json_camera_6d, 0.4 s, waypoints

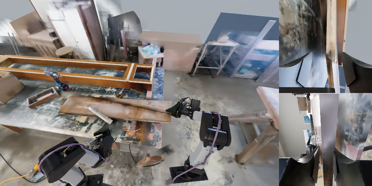R 218 140 854, -80 -15 58, 34 68 65, 25. L -241 252 813, -43 -51 74, 1 -83 -56, 64. Camera 852, -3 -67 -74
{"right": {"position": [0.218, 0.140, 0.854], "rotation": [0.494, -0.715, 0.494, 0.337, 0.682, 0.650], "gripper": 0.025}, "left": {"position": [-0.241, 0.252, 0.813], "rotation": [-0.902, 0.236, -0.361, 0.010, -0.825, -0.565], "gripper": 0.064}}

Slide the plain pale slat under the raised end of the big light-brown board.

{"right": {"position": [0.218, 0.140, 0.854], "rotation": [0.494, -0.715, 0.494, 0.337, 0.682, 0.649], "gripper": 0.000}, "left": {"position": [-0.237, 0.228, 0.819], "rotation": [-0.907, 0.295, -0.301, -0.039, -0.770, -0.637], "gripper": 0.064}}
